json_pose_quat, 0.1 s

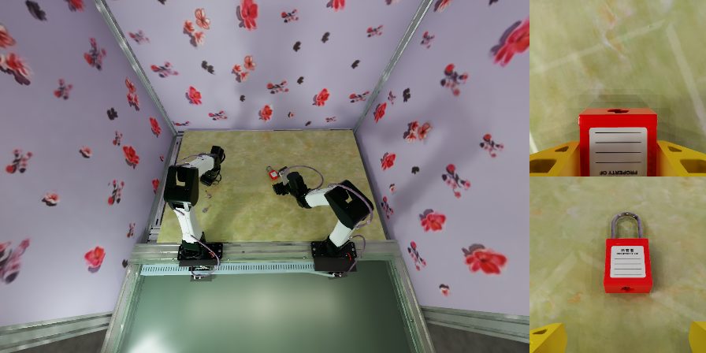R 343 -79 48, 69 42 -59, 52 -85 0, 68. L 374 313 30, 14 40 -91, 93 -36 -1, 38. Camera -153 10 973, 49 0 -87, -2 -100 0
{"right": {"position": [0.343, -0.079, 0.048], "rotation": [0.122, -0.858, -0.242, -0.436], "gripper": 0.068}, "left": {"position": [0.374, 0.313, 0.030], "rotation": [0.128, -0.805, -0.552, -0.176], "gripper": 0.038}}

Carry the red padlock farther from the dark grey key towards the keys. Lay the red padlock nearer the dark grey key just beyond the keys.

{"right": {"position": [0.363, -0.070, 0.034], "rotation": [0.117, -0.862, -0.240, -0.431], "gripper": 0.070}, "left": {"position": [0.374, 0.312, 0.027], "rotation": [0.127, -0.806, -0.552, -0.173], "gripper": 0.026}}
